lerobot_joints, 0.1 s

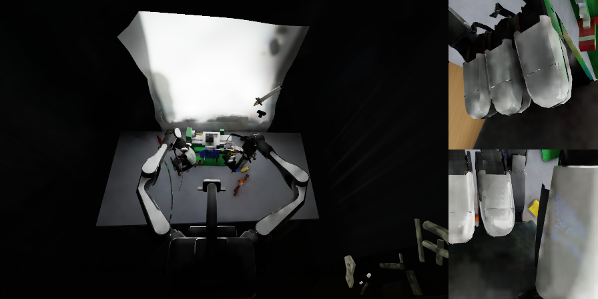R joints -11 -71 84 25 -80 83, 465 -54 165, 71 53 -46, 59 -8 81, 22, tips 39 99 68, 43 50 73, 26 76 4, 40 74 -8, 53 73 -26. L joints 16 -96 125 142 -85 -46, 411 208 73, -85 35 -40, 0 -75 -66, 14, tips 37 -93 69, 36 -52 70, 20 -73 12, 33 -72 -2, 47 -71 -16. Camera -172 -18 1301, 51 -3 -86, -1 -100 2
{"right_j1.pos": -10.7, "right_j2.pos": -71.0, "right_j3.pos": 84.1, "right_j4.pos": 25.0, "right_j5.pos": -80.4, "right_j6.pos": 82.8, "right_grip.pos": 23, "right_thumb_x.pos": 39.2, "right_thumb_y.pos": 98.9, "right_thumb_z.pos": 68.4, "right_index_x.pos": 42.7, "right_index_y.pos": 50.2, "right_index_z.pos": 72.9, "right_middle_x.pos": 26.1, "right_middle_y.pos": 75.7, "right_middle_z.pos": 4.2, "right_ring_x.pos": 39.7, "right_ring_y.pos": 73.7, "right_ring_z.pos": -8.3, "right_little_x.pos": 53.0, "right_little_y.pos": 73.2, "right_little_z.pos": -26.0, "left_j1.pos": 15.6, "left_j2.pos": -95.6, "left_j3.pos": 125.1, "left_j4.pos": 142.2, "left_j5.pos": -85.3, "left_j6.pos": -45.7, "left_grip.pos": 15, "left_thumb_x.pos": 36.7, "left_thumb_y.pos": -92.9, "left_thumb_z.pos": 68.7, "left_index_x.pos": 35.8, "left_index_y.pos": -52.1, "left_index_z.pos": 70.2, "left_middle_x.pos": 19.9, "left_middle_y.pos": -72.7, "left_middle_z.pos": 11.9, "left_ring_x.pos": 33.3, "left_ring_y.pos": -71.8, "left_ring_z.pos": -2.0, "left_little_x.pos": 47.3, "left_little_y.pos": -71.2, "left_little_z.pos": -15.5}

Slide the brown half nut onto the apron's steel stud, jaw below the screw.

{"right_j1.pos": -11.0, "right_j2.pos": -64.5, "right_j3.pos": 77.3, "right_j4.pos": 32.7, "right_j5.pos": -80.8, "right_j6.pos": 86.9, "right_grip.pos": 30, "right_thumb_x.pos": 39.2, "right_thumb_y.pos": 98.3, "right_thumb_z.pos": 68.4, "right_index_x.pos": 42.6, "right_index_y.pos": 50.8, "right_index_z.pos": 72.7, "right_middle_x.pos": 26.0, "right_middle_y.pos": 75.7, "right_middle_z.pos": 4.2, "right_ring_x.pos": 39.7, "right_ring_y.pos": 73.7, "right_ring_z.pos": -8.3, "right_little_x.pos": 53.0, "right_little_y.pos": 73.2, "right_little_z.pos": -26.0, "left_j1.pos": 10.5, "left_j2.pos": -92.4, "left_j3.pos": 120.5, "left_j4.pos": 143.4, "left_j5.pos": -87.8, "left_j6.pos": -49.5, "left_grip.pos": 0, "left_thumb_x.pos": 36.7, "left_thumb_y.pos": -92.9, "left_thumb_z.pos": 68.7, "left_index_x.pos": 35.8, "left_index_y.pos": -52.1, "left_index_z.pos": 70.2, "left_middle_x.pos": 19.9, "left_middle_y.pos": -72.7, "left_middle_z.pos": 11.9, "left_ring_x.pos": 33.3, "left_ring_y.pos": -71.8, "left_ring_z.pos": -2.0, "left_little_x.pos": 47.3, "left_little_y.pos": -71.2, "left_little_z.pos": -15.5}
